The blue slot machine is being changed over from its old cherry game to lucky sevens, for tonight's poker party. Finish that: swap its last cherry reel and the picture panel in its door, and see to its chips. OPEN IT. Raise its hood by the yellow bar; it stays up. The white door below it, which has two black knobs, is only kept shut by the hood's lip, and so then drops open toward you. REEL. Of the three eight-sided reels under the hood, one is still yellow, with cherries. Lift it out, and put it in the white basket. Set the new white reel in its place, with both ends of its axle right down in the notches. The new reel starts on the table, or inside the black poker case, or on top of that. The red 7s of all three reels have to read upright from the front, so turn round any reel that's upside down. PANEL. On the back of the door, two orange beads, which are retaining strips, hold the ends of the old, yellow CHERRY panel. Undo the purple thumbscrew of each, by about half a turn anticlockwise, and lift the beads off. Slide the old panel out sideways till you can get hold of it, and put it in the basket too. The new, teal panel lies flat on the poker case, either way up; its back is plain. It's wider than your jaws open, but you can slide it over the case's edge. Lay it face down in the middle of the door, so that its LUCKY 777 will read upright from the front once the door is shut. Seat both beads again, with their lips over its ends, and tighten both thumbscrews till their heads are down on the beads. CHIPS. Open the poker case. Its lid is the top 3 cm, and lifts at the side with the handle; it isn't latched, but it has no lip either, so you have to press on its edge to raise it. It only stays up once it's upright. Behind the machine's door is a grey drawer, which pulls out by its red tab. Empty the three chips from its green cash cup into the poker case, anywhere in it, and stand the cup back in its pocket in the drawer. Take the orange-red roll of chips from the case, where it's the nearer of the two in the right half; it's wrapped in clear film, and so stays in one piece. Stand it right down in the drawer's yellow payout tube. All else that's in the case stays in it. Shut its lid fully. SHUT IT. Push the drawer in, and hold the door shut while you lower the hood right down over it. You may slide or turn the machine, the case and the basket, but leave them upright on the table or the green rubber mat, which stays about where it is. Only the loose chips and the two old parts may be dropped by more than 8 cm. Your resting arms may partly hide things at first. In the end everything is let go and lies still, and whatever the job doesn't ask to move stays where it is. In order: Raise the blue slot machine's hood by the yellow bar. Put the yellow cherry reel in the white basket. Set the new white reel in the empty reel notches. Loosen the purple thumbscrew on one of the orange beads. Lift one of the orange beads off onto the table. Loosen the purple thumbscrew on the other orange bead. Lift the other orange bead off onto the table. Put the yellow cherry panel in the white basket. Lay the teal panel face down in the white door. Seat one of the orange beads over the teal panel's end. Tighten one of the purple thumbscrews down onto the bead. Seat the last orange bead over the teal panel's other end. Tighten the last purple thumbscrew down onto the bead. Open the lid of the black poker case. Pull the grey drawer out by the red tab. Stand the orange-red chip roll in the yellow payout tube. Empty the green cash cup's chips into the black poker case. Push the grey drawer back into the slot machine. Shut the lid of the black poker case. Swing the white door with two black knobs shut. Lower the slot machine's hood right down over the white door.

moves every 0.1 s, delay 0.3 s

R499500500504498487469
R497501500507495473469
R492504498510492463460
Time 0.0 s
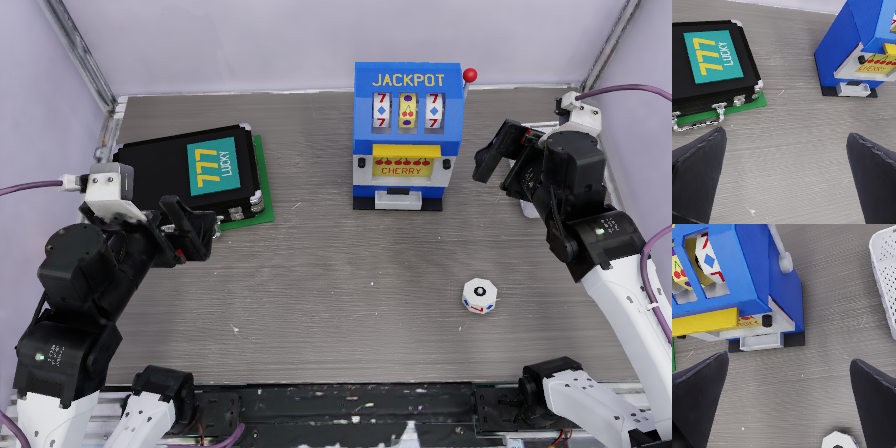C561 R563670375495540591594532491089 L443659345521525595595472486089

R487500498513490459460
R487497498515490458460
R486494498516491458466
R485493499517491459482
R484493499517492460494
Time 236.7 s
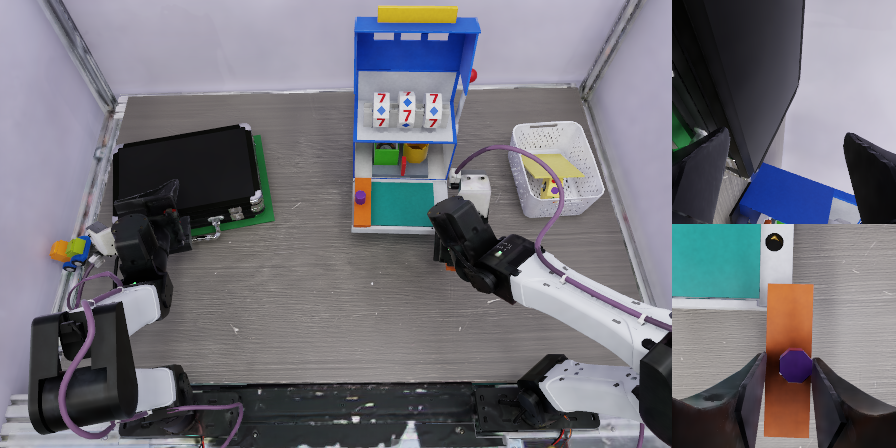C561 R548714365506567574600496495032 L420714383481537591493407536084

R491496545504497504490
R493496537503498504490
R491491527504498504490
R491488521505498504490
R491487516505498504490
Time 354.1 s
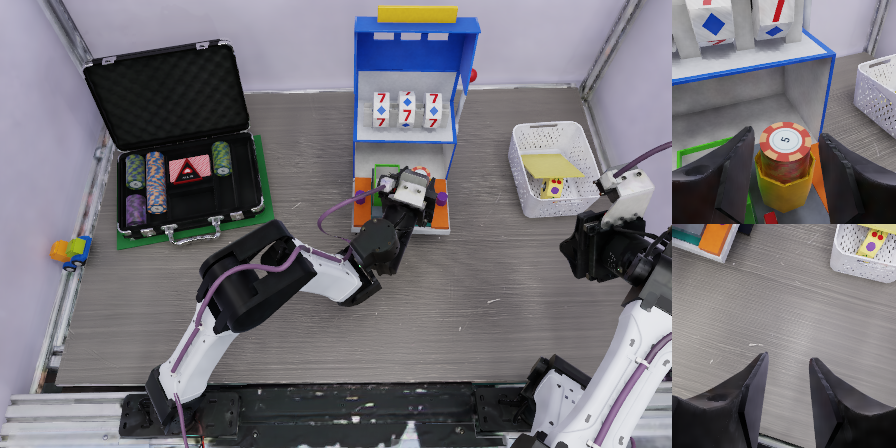C561 R585680343478558579596500527030 L534700390538482591592498461048

L494499484499499503500
L491495476
L489489473
L490483468
L489480467501500500500
L490479471
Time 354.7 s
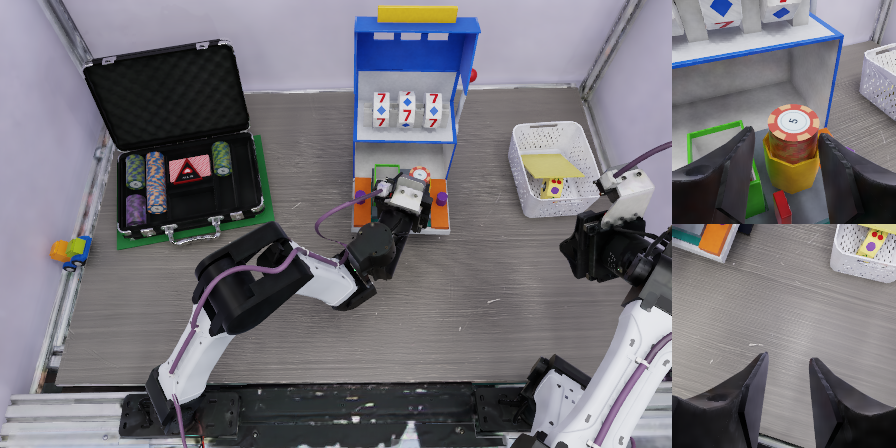C561 R585680343478558579596500527030 L532702388537486592593500462048

L492480476502500500500
L496487485
L497495491
L499499494
L499500495
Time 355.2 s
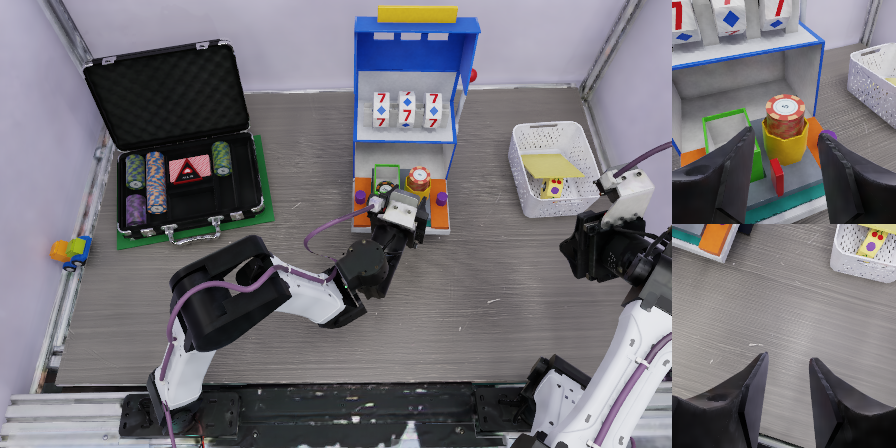C561 R585680343478558579596500527030 L529696377538485591592499461048

L499500495
L500499495
L500499495
L500497497
L499497498
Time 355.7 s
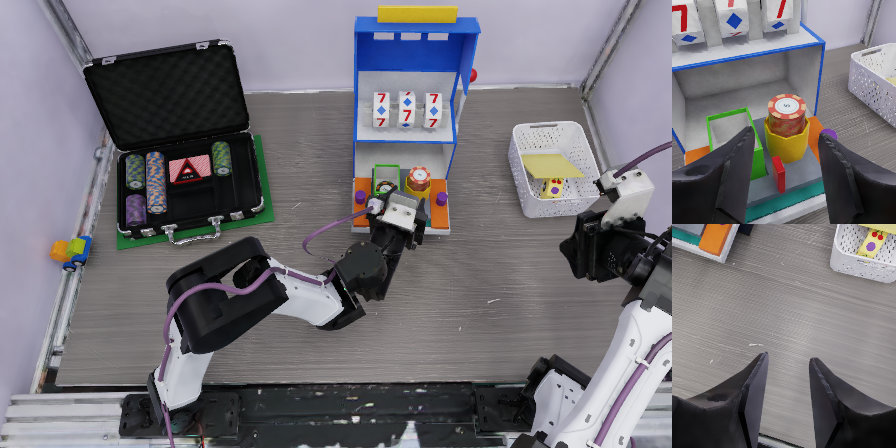C561 R585680343478558579596500527030 L528696376538486591592500462048

L499497500
L500497500
hold
hold
hold
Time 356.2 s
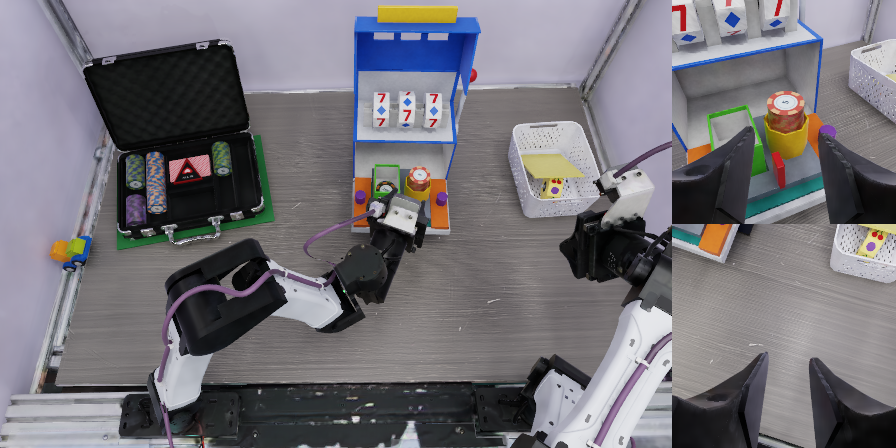C561 R585680343478558579596500527030 L528695375538486591592502462048

L495509503493495501500
L490518506486490503500
L487521507483487505500
L488520507482486505500
L490517507482486504504
L490516507482486504500
L488517507482486504505
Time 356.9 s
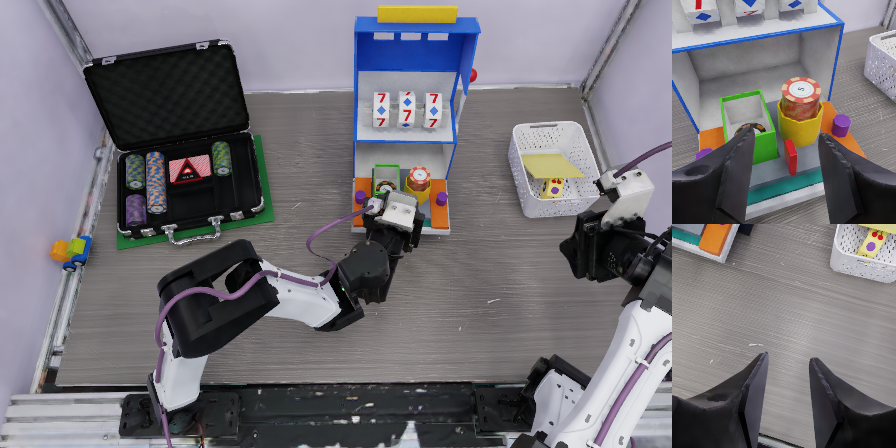C561 R585680343478558579596500527030 L525698375532493594595501467048

L486517507482486505500
L485517507482485505500
L484515507482485505500
L487508509486487503500
L489502511489488502500
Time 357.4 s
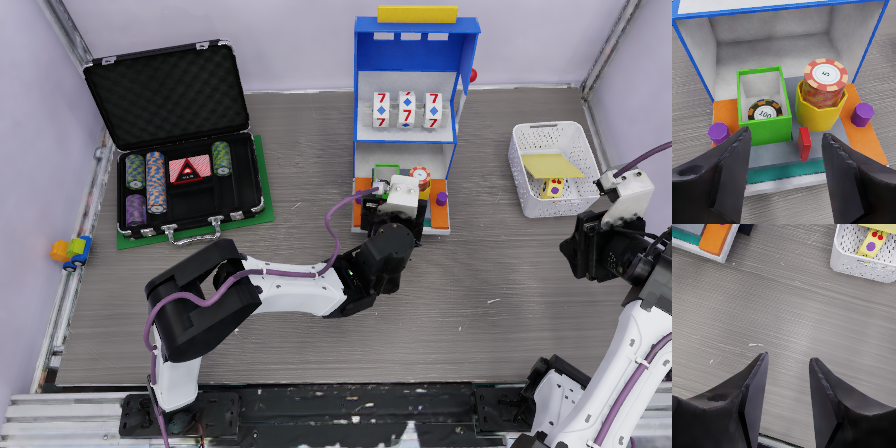C561 R585680343478558579596500527030 L522701377519511598598499481053

L490503509493491502500
L491505507495493502500
L491509505496495503500
L492509505497496503500
L494506506498496502500
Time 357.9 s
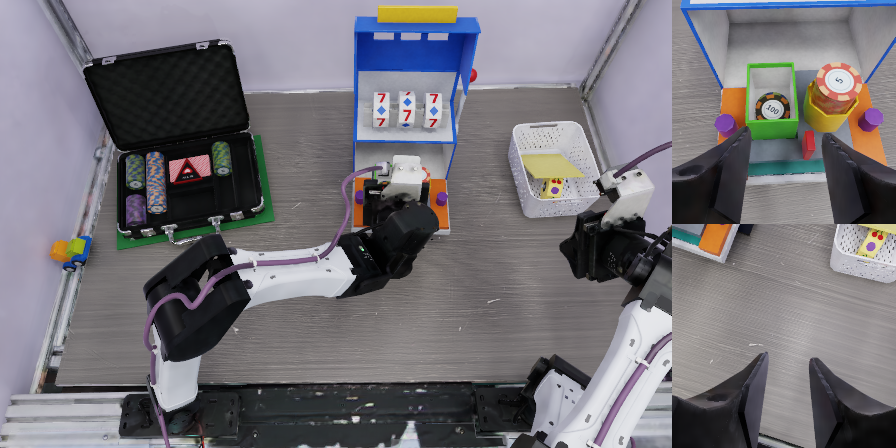C561 R585680343478558579596500527030 L521700379508525596600498492053

L495505506499496502500
L496504506499496501500
L497504504499497501500
L499507502
L500508500
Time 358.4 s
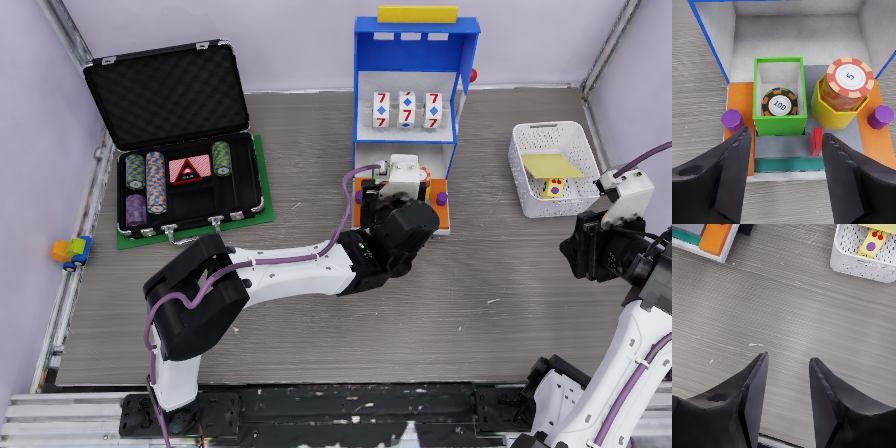C561 R585680343478558579596500527030 L520701379506527596600499494053

L500506500
hold
L501498500
L501497500
L501497500
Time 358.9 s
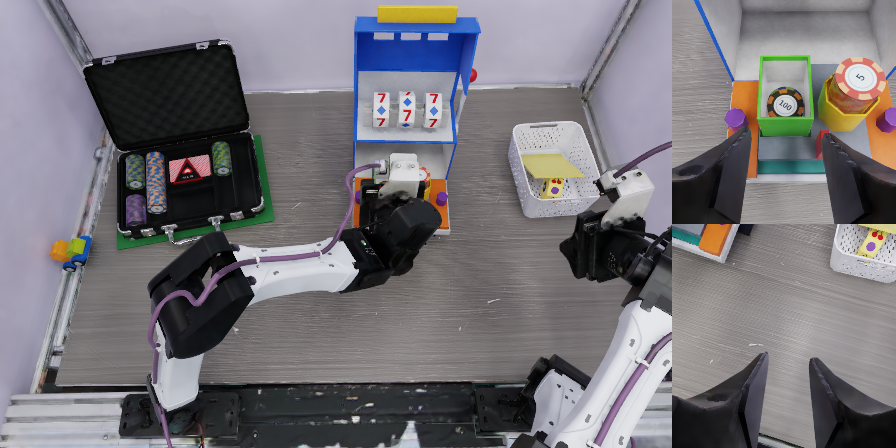C561 R585680343478558579596500527030 L519703380503529596600500497053

L501497500
L501497500
L501497500
L501498500
L501498500
hold
L501501504
L502503508
L502506512501501500505
L503509515501501500505
L503513515
L504514513
L506512512
L507510512500503500500
